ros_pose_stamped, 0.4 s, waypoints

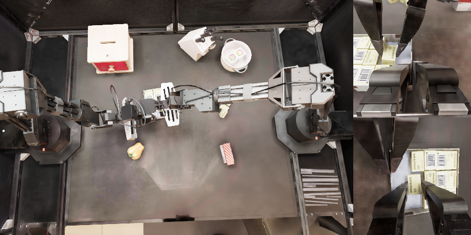R 91 66 30, 13 42 -90, 97 13 20, 19. L 53 95 27, 10 -90 -43, -99 -11 1, 1. Camera -146 15 917, 22 -1 -98, -4 -100 0
right_pose: {position: {x: 0.0911, y: 0.0662, z: 0.0297}, orientation: {x: -0.628, y: -0.746, z: -0.207, w: 0.085}}
right_gripper: {position: 0.0187}
left_pose: {position: {x: 0.0529, y: 0.0952, z: 0.0274}, orientation: {x: 0.631, y: -0.561, z: 0.397, w: 0.361}}
left_gripper: {position: 0.0007}

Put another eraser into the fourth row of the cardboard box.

right_pose: {position: {x: 0.0990, y: 0.0699, z: 0.0297}, orientation: {x: -0.631, y: -0.742, z: -0.211, w: 0.087}}
right_gripper: {position: 0.0049}
left_pose: {position: {x: 0.0529, y: 0.0952, z: 0.0275}, orientation: {x: 0.630, y: -0.561, z: 0.397, w: 0.361}}
left_gripper: {position: 0.0000}
